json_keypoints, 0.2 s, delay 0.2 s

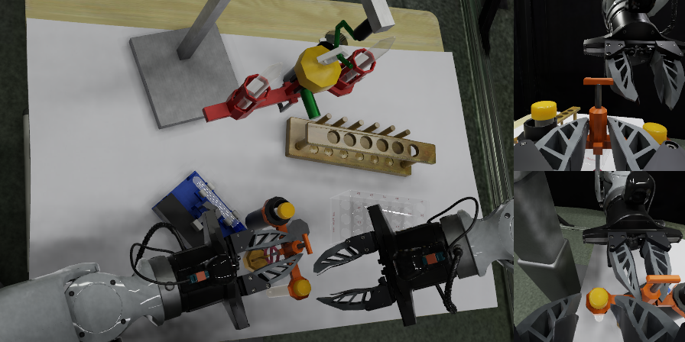R 178 -179 205, -15 75 -64, 98 19 0, 33. L 225 -143 184, 20 -98 6, -98 -20 0, 16. Camera 149 203 924, 22 -38 -90, -10 -93 37
{"right": {"points": [195.8, -268.6, 282.0, 151.9, -183.8, 204.6, 204.1, -173.4, 204.7]}, "left": {"points": [200.7, -26.1, 176.7, 207.6, -147.0, 183.6, 242.8, -139.6, 183.7]}}

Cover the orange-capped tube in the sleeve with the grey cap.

{"right": {"points": [198.4, -278.4, 290.5, 154.0, -194.1, 212.6, 207.3, -183.4, 212.8]}, "left": {"points": [200.8, -26.0, 176.7, 215.5, -145.3, 183.7, 235.1, -141.3, 183.7]}}
